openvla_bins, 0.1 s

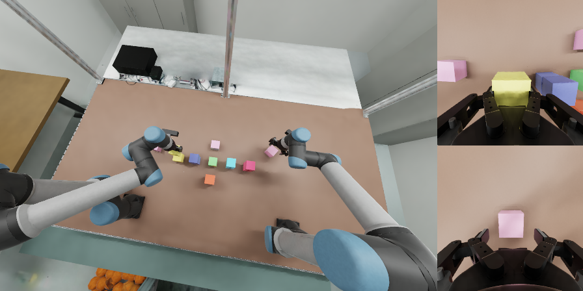R 400 25 880, 0 27 96, 71 68 -19, 85. L -288 28 832, 0 27 96, 98 18 -5, 51. Camera 959, 0 -27 -96

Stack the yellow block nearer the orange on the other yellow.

128 128 128 128 128 128 255 126 132 127 128 127 126 34
